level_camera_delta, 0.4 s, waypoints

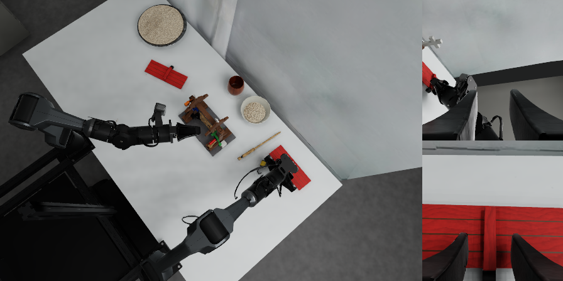R 306 1092 174, 57 71 41, 59 -1 -80, 38. L -52 828 251, 99 12 12, 14 -98 -17, 28. Camera 1132, 0 97 26, 100 0 0

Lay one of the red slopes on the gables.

R517520512500500500501 L500500500500500500501
